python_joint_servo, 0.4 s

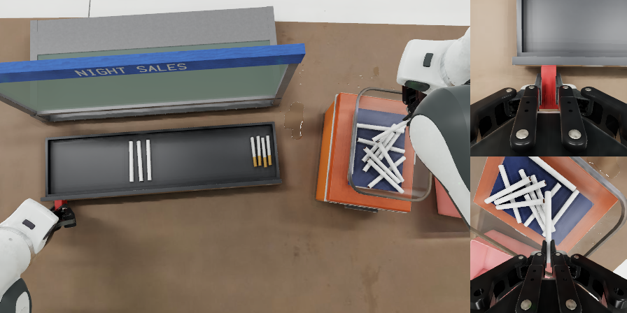R joints 4 15 5 -88 -6 99 -104, 617 -327 230, -7 -9 -99, 89 44 -10, 7. L joints 0 -14 -6 -163 2 169 -10, 449 401 44, 34 3 -94, 8 -100 0, 18. Camera 446 18 877, 15 -2 -99, 0 -100 2
right.servo_j([0.068, 0.257, 0.088, -1.540, -0.106, 1.726, -1.818])
right.gripper.move(0.007)
left.servo_j([-0.001, -0.249, -0.103, -2.838, 0.039, 2.947, -0.178])
left.gripper.move(0.018)

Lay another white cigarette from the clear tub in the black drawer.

right.servo_j([0.068, 0.311, 0.089, -1.313, -0.109, 1.538, -1.862])
right.gripper.move(0.000)
left.gripper.move(0.000)
